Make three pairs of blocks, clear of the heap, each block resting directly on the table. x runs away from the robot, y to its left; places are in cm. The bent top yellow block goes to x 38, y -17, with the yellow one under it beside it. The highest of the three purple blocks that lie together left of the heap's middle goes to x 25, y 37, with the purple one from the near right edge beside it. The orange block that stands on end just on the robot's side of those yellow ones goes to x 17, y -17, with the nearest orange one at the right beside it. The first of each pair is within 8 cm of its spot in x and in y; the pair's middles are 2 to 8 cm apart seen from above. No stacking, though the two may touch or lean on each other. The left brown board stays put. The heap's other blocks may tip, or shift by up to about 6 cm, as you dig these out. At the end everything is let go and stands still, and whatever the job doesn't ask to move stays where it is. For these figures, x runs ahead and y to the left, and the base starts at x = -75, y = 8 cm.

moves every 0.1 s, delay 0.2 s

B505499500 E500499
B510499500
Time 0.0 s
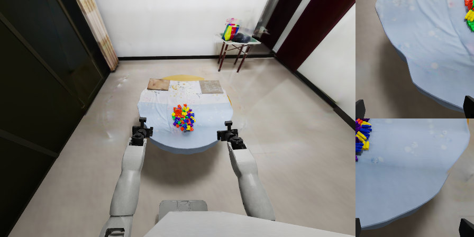C553 R586687356509564576599486500089e577652207 L437681363490561578599517499089e447652212 E500553

B515498500
B518497500
B519496500
B519496500
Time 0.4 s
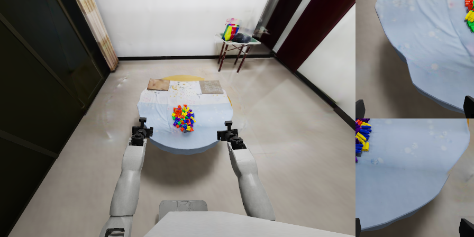C553 R586682361507564576599486502089e580648211 L437677365488561578599517501089e450647214 E500553

B519496500
B520496500
B520495500
B520495500
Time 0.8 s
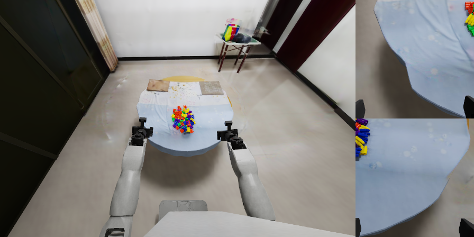C554 R587687354508564576599486500089e580653204 L438682359489561578599517500089e449653208 E500553

B520495500
B519496500
B519496500
B519496500
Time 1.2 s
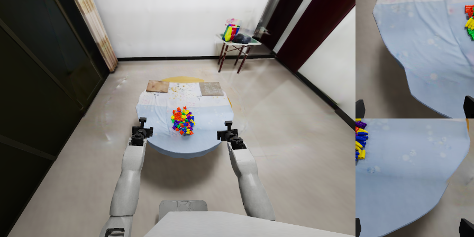C554 R588688359508564576599486501089e581654209 L440683364489561578599517501089e451653213 E500553

B520496500
B520495500
B520495500
B520495500
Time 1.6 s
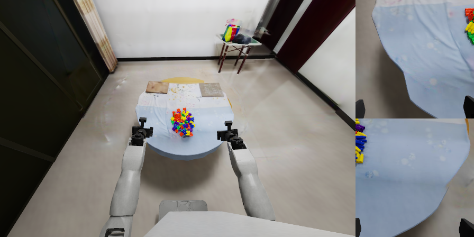C554 R586686359508564576599486501089e579652209 L438681364489561578599517500089e449651213 E500553

B520496500
B519496500
B519496500
B519496500
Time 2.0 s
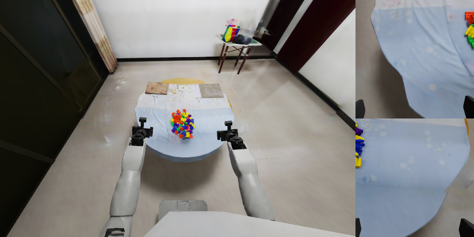C554 R586686361507564576599486502089e581652211 L438681364488561578599517501089e450652213 E500553

B519496500
B520496500
B520495500
B520495500
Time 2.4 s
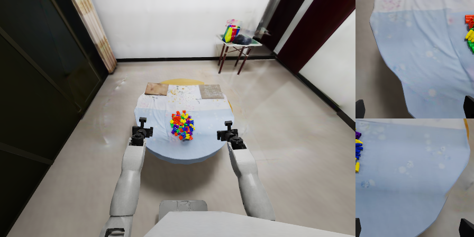C553 R585685359508564576599486501089e578651210 L436680364489561578599517500089e447651213 E500553

B520495500
B520496500
B520496500
B519496500
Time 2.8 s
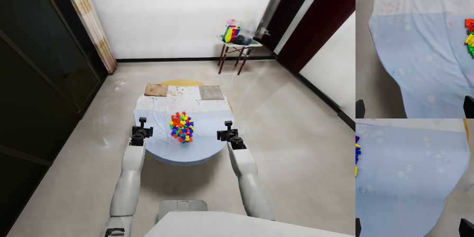C554 R588686358509564576599486500089e580652208 L439681364490561578599517500089e449652213 E500553

B519496500
B519496500
B519496500
B520495500
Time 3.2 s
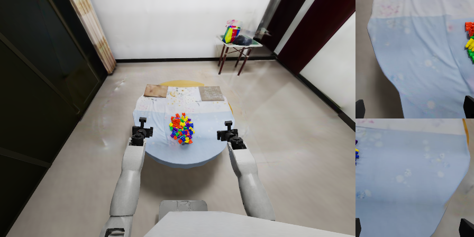C554 R586684356508564576599486501089e580650206 L438679360489561578599517501089e450650209 E500553

B520495500
B520495500
B520496500
B520496500
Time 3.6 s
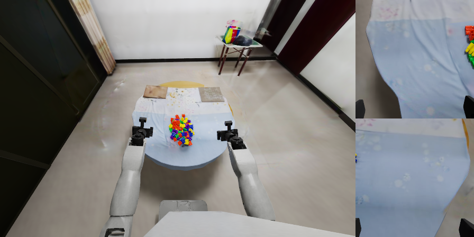C553 R584687360508564576599486501089e577652210 L435682365489561578599517500089e446652214 E500553

B519496500
B519496500
B519495500
B520495500
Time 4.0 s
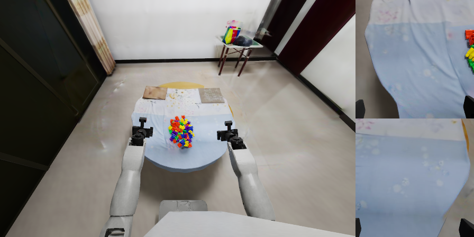C554 R585686360508564576599486501089e578652211 L437681365489561578599517500089e448652214 E500553

B520495500
B520496500
B520496500
B520496500
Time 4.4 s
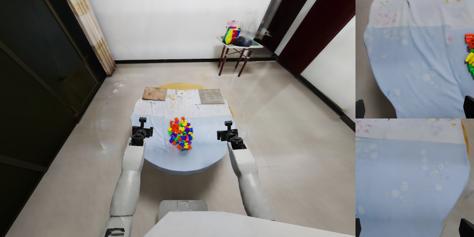C554 R589688360508564576599486501089e582653210 L440682364489561578599517501089e451653213 E500553

B519496500
B519495500
B519495500
B520495500
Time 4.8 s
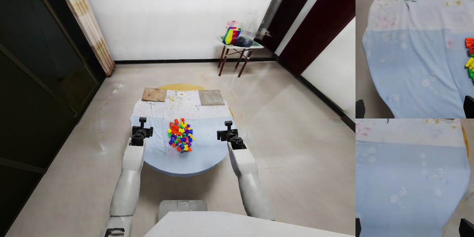C554 R588687358508564576599486501089e581653208 L439682363489561578599517501089e450653212 E500553

B520496500
B520496500
B520496500
B519496500
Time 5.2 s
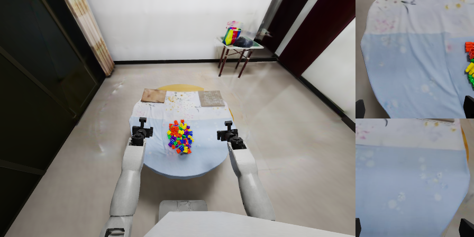C553 R591686359508564576599486501089e584651209 L443681364489561578599517501089e454651213 E500553

B519496500
B519496500
B520496500
B520495500
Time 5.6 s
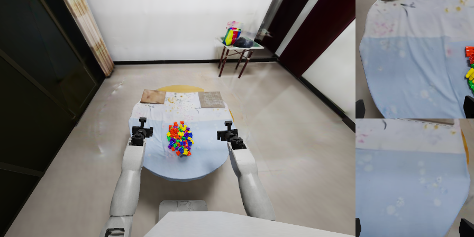C554 R586686357509564576599486500089e578651208 L438680364490561578599517499089e447651213 E500553

B520495500
B520495500
B520496500
B520496500
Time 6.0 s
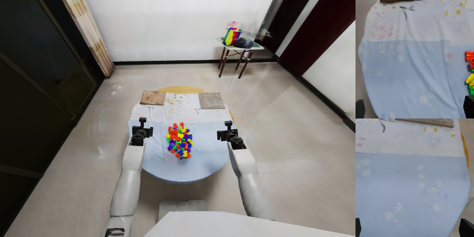C554 R587686359509564576599486500089e579651210 L438681365490561578599517500089e448651214 E500553

B519496500
B519496500
B519495500
B519495500
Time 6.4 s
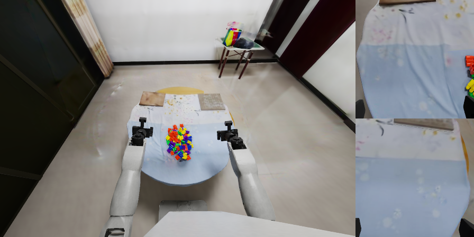C553 R586686362508564576599486502089e581652212 L438681366489561578599517501089e450652215 E500553

B520495500
B520496500
B520496500
B520496500
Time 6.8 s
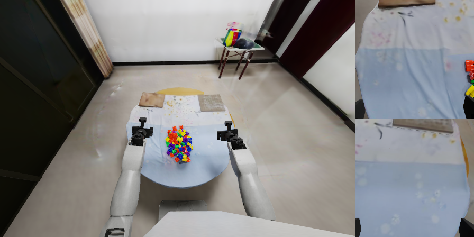C553 R586680358508564576599486500089e578646208 L437675363489561578599517500089e447646212 E500553

B520496500
B519496500
B519496500
B519495500
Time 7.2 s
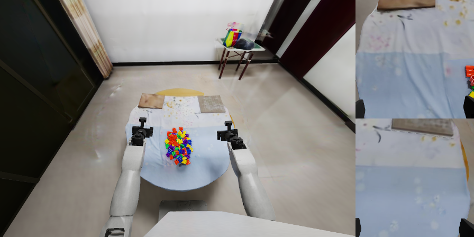C553 R588687362507564576599486502089e582653212 L439682365488561578599517501089e452652214 E500553

B519495500
B520495500
B520496500
B520496500
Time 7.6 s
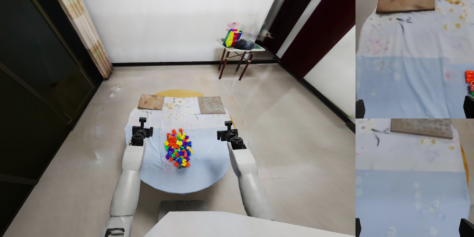C554 R584685357509564576599486500089e576651208 L435680363490561578599517500089e445651212 E500553

B520496500
B520496500
B520495500
B519495500
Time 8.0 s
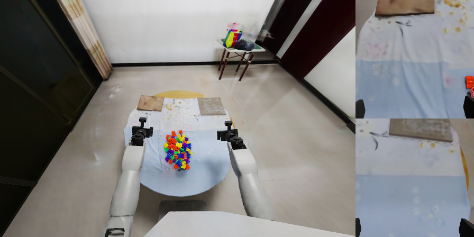C553 R584687359508564576599486500089e576652209 L435682364489561578599517500089e446652213 E500553

B519495500
B519496500
B520496500
B520496500
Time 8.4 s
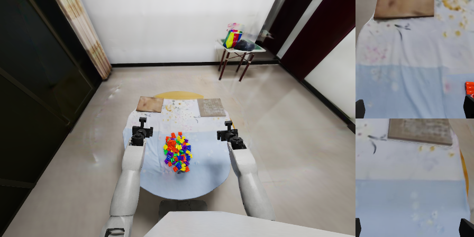C553 R588687360508564576599486501089e581653211 L440682365489561578599517500089e451653214 E500553

B520496500
B520495500
B520495500
B519495500
